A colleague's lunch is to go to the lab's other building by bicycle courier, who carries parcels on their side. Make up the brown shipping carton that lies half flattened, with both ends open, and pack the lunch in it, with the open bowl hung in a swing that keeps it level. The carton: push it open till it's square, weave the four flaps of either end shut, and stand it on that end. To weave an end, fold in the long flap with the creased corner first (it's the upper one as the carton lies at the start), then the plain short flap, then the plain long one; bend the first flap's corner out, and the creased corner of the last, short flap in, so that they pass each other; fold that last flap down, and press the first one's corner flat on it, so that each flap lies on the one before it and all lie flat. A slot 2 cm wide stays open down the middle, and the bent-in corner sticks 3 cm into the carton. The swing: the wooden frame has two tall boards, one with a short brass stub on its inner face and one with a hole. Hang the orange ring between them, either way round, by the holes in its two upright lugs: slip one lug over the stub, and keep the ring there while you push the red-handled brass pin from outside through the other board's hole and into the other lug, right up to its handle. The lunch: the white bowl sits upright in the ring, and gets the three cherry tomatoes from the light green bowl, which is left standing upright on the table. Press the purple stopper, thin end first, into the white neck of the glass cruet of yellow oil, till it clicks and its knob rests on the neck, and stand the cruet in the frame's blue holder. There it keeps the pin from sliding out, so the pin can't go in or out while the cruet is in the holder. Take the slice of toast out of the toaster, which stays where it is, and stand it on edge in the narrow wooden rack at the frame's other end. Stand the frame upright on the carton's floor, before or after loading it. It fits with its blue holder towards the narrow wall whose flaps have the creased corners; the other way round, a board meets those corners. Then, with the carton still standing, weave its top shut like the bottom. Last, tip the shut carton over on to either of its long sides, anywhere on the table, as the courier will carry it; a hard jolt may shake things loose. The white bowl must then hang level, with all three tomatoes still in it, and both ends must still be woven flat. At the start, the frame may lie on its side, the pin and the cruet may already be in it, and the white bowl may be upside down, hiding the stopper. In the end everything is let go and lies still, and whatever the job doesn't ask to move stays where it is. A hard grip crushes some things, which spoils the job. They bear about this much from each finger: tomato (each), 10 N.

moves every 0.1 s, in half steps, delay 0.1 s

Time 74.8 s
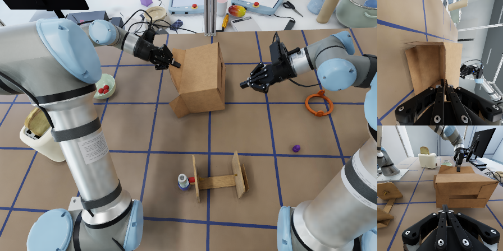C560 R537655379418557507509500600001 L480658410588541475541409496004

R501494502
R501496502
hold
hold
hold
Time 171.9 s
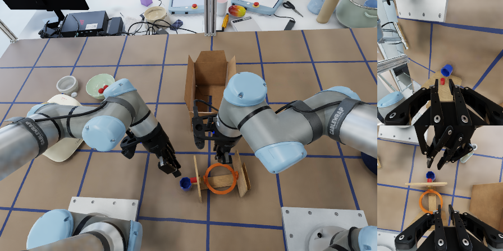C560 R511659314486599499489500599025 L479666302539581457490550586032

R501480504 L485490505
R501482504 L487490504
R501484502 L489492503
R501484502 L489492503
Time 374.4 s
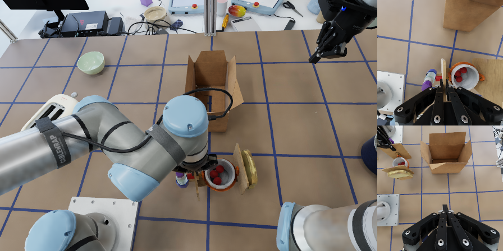C560 R582618367474597502508500600000 L494654298500600500599500511007

L501494502
L502494501
L502496501
L501496502
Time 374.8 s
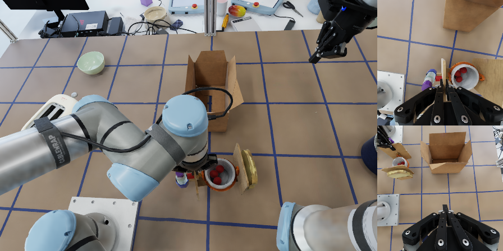C560 R582618367474597502508500600000 L494654298500600500599500511007

hold
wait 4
L500490500500496500493
L500478500500492500493
L501466502500490500493
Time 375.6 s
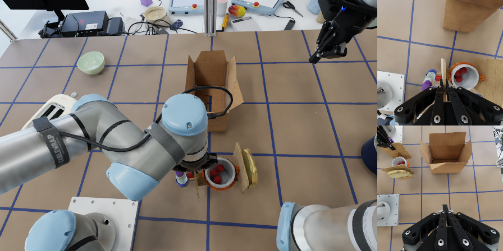C560 R582618367474597502508500600000 L494653298500600500599500512007

L501458502500486500493
L501454502500486500493
L501452502500486500493
L501450502500484500493
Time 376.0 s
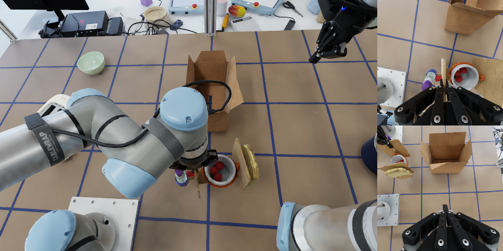C560 R582618367474597502508500600000 L494648299500600500598500517007

L501454502500486500493
L501454502500486500493
L501454502500486500493
L501454502500486500493
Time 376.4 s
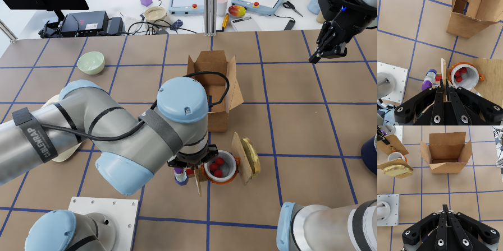C560 R582618367474597502508500600000 L494642299500600500597500523007

L501452502500486500493
L501452504500486500493
L501450504500484500493
L501450504500484500493
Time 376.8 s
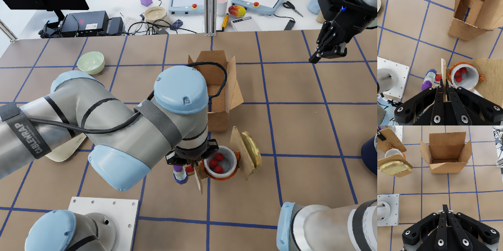C560 R582618367474597502508500600000 L494636299500600500596500529007

L501456502500486500493
L501456502500486500493
L501454502500486500493
L501452502500486500493
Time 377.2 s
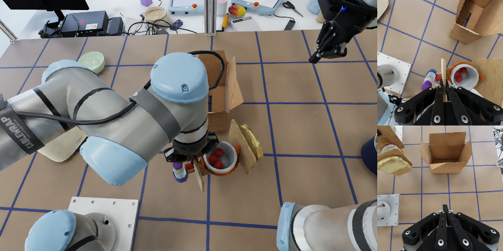C560 R582618367474597502508500600000 L494631299500600500594500535007

L501452502500486500493
L501450502500486500493
L501450502500484500493
L501450502500484500493
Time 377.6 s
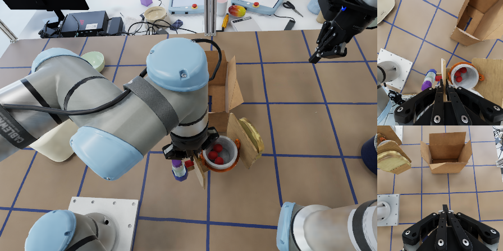C560 R582618367474597502508500600000 L494625300500600500592500540007

L501456502500486500493
L502456506500484500493
L501456510500484500493
L502456514500482500493
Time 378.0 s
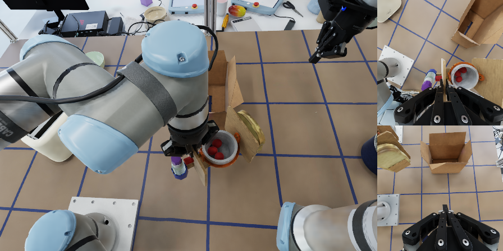C560 R582618367474597502508500600000 L494619300500600500589500546007

L503456516500480500493
L503456518500480500493
L503454518500480500493
L502464514500484500493
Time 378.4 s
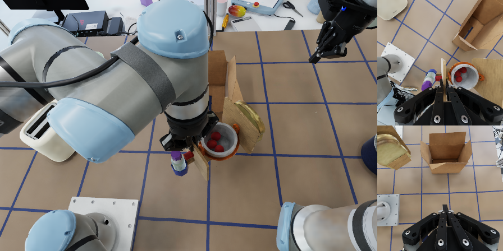C560 R582618367474597502508500600000 L494614302500600500585500553007

L504470522500482500493
L506476527500480500493
L506480536500478500493
L508482541500478500493
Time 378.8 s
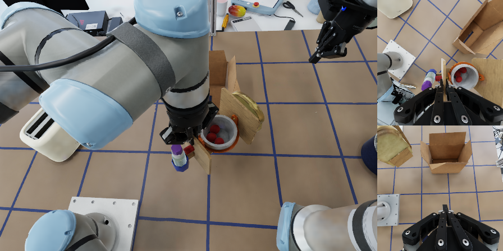C560 R582618367474597502508500600000 L495610305500600500581500559007

L509482543500476500493
L507486538500480500493
L508490539500480500493
L508494541500482500493
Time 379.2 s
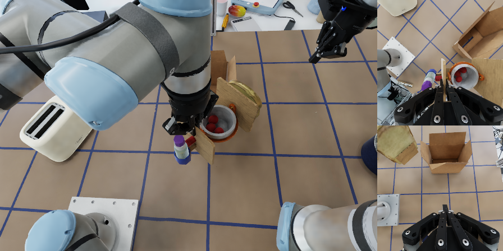C560 R582618367474597502508500600000 L496608310500600500575500566007

L509498543500480500493
L510498547500480500493
L510498549500480500493
L510498549500480500493
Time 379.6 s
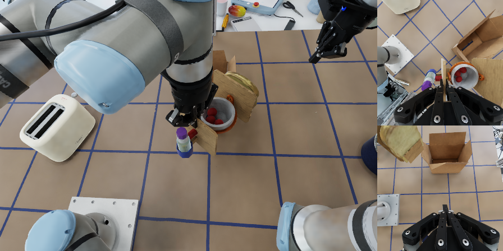C560 R582618367474597502508500600000 L497608315500600500569500572007

L508500539500484500493
L508500539500482500493
L508500541500482500493
L509500545500480500493
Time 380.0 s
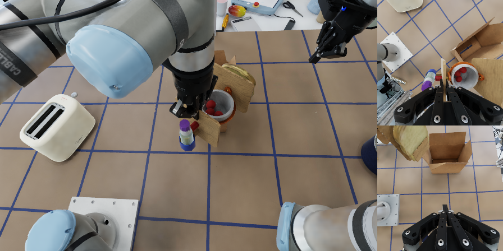C560 R582618367474597502508500600000 L498608320500600500564500577007

L510500547500480500493
L510500549500480500493
L510500549500480500493
L510500541500484500493
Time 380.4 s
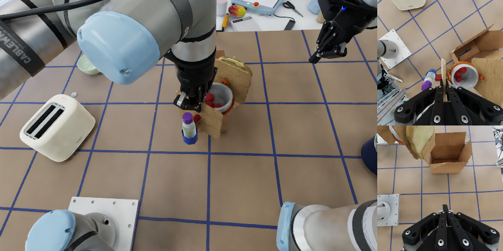C560 R582618367474597502508500600000 L499608325500600500557500582007

L508500541500484500493
L508500541500482500493
L509500543500482500493
L510500547502480499493
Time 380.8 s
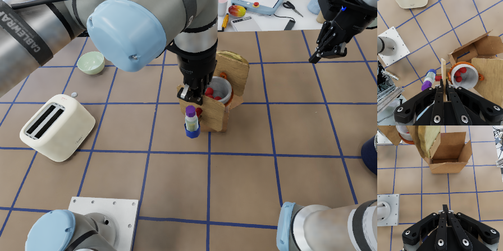C560 R582618367474597502508500600000 L500608330500600500551500586007

L510500549502480499493
L510500549500478500493
L508500541500482500493
L508500541500482500493
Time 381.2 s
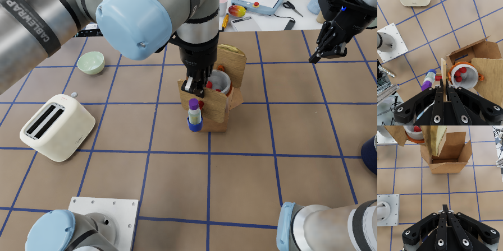C560 R582618367474597502508500600000 L501607336500600500544500590007

L508500541500484500493
L509500543500482500493
L510502547500482500493
L510502547500480500493
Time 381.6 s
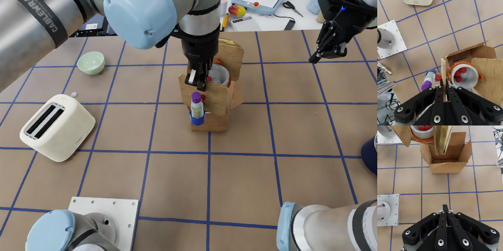C560 R582618367474597502508500600000 L502607341500600500537500593007

L509502550500480500493
L509502543500482500493
L509502543500484500493
L509504545500484500493
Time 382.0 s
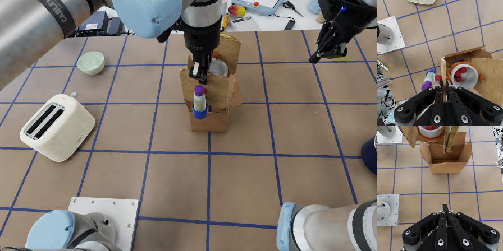C560 R582618367474597502508500600000 L503607346500600500530500596007

L509506545500486500493
L510508547500486500493
L510508549500486500493
L510508549500484500493
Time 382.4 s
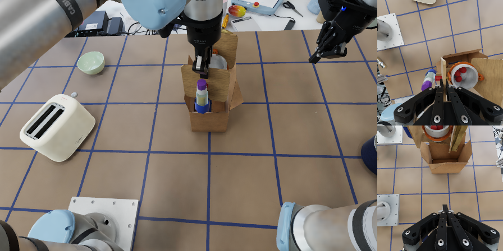C560 R582618367474597502508500600000 L504608351500600500524500597007

L510508549500484500493
L509508543500486500493
L508508541500488500493
L507508538500490500493
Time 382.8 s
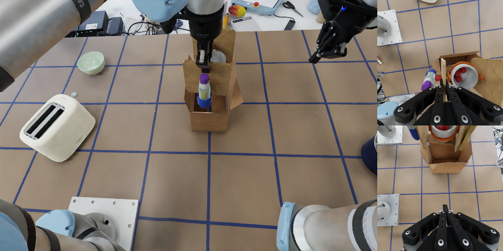C560 R582618367474597502508500600000 L505609357500600500518500598007

L506510536500492500493
L506510534500492500493
L507508529500494500493
L506508527500494500493
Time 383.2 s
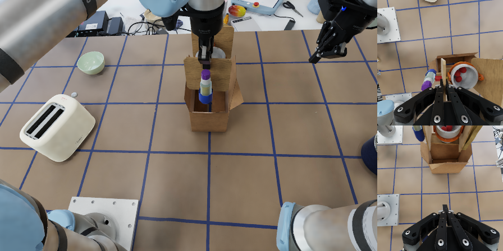C560 R582618367474597502508500600000 L506610361500600500515500599007

L506508525
L504508522500494500493
L504506520
L505506517
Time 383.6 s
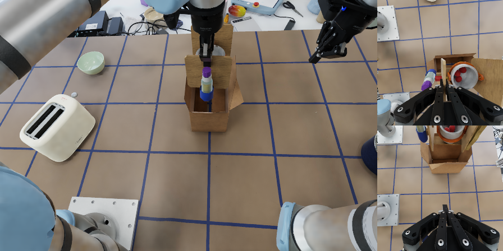C560 R582618367474597502508500600000 L506611364500600500512500599007

L505506517
L505504515500496500493
L504504513
L504504513
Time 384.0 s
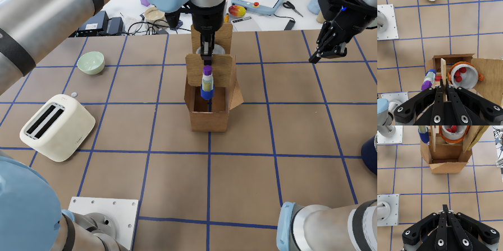C560 R582618367474597502508500600000 L507611366500600500511500599007

L503504511
L503504510
L501504510500498500493
L501504510
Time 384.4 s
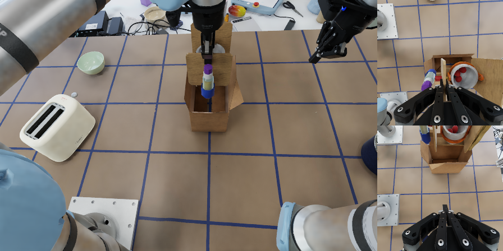C560 R582618367474597502508500600000 L507611367500600500510500599007

L503504510
L503504510500498500493
L503504510
L503504510500498500493
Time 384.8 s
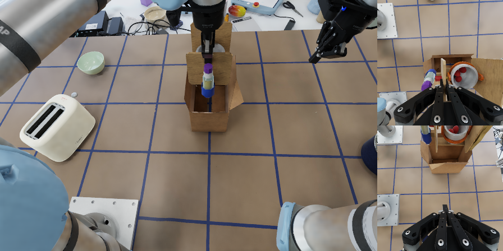C560 R582618367474597502508500600000 L507612368500600500510500600007

L503504510
L503504510500496500493
L502502508
L502502506
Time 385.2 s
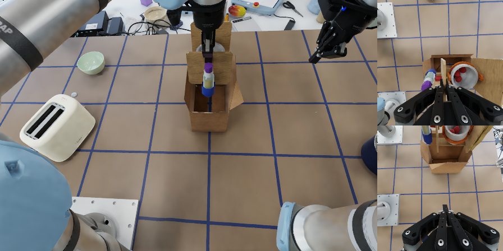C560 R582618367474597502508500600000 L507612369500600500509500600007

L501502504
hold
hold
hold
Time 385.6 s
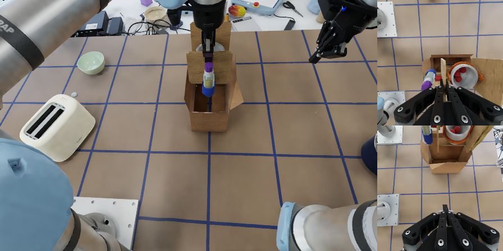C560 R582618367474597502508500600000 L507612369500600500508500600007

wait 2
L501510496502502501493
L499522490504502501493
L500532485506502500493
L500538485
L499542490
L498546494
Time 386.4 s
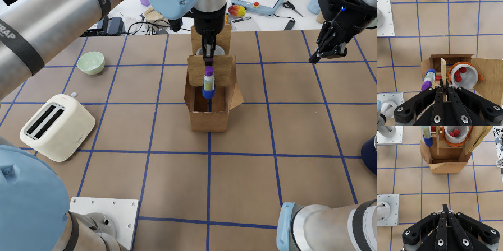C560 R582618367474597502508500600000 L507616368500600502508498600007

L499544498
L500544500
L500544500
L500548500
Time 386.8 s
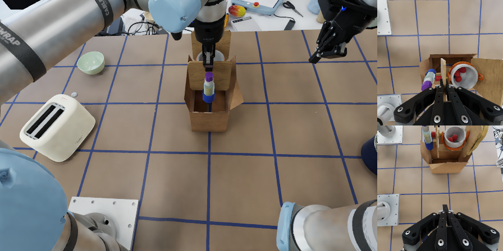C560 R582618367474597502508500600000 L507621368500600503508497600007

L500542500
L499542502
L499544504
L499536504
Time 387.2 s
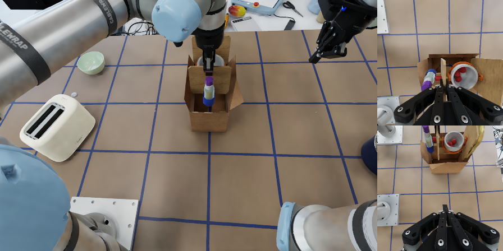C560 R582618367474597502508500600000 L508627369500600503508497600007

L499534502
L498534501
L498536501
L498538499
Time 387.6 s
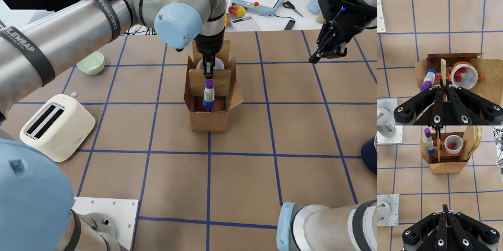C560 R582618367474597502508500600000 L508631369500600503508497600007

L498542499
L499544498
L499548498
L499550498
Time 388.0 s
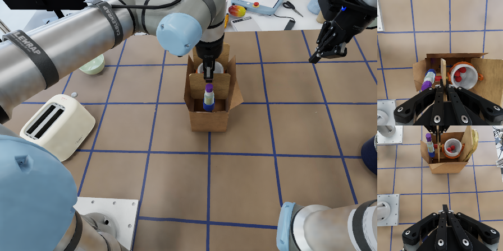C560 R582618367474597502508500600000 L508635369500600503508497600007

L499546498
L499546498
L498546499
L498548499
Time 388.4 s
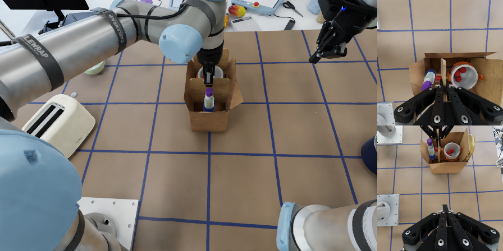C560 R582618367474597502508500600000 L508641369500600503508497600007

L498550499
L499544498
L499546498
L499546498
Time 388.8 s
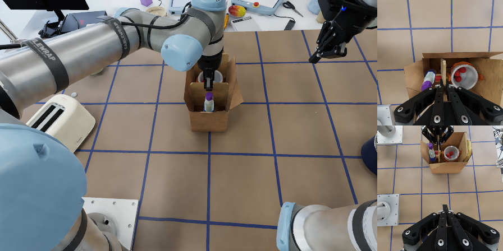C560 R582618367474597502508500600000 L508646369500600503508497600007

L499548498
L499548496
L499546496
L499542496
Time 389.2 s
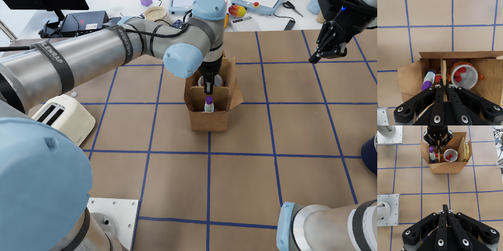C560 R582618367474597502508500600000 L508652369500600503508497600007

L499540498
L499538498
L499534498
L498532499
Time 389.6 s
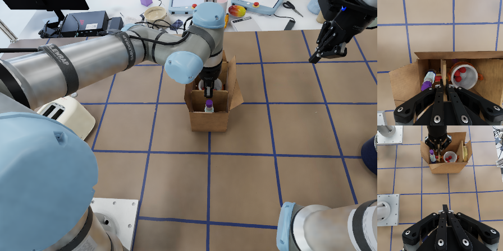C560 R582618367474597502508500600000 L508656369500600503508497600007

L498528499
L498526499
L499524498
L499520498
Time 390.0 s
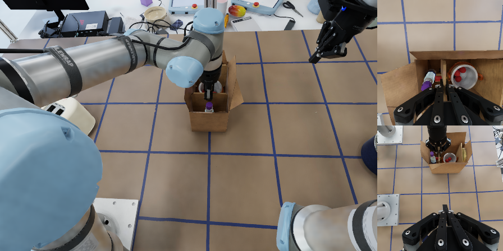C560 R582618367474597502508500600000 L508660369500600503508497600007

L499518496
L499518496
L499516496
L499516496
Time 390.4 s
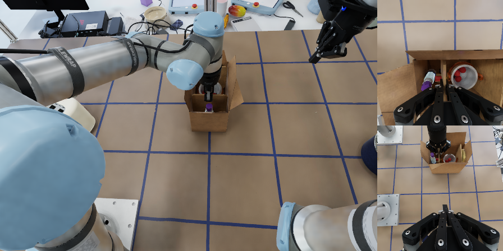C560 R582618367474597502508500600000 L508662369500600503508497600007

L499514498
L499512498
L499512498
L499510498
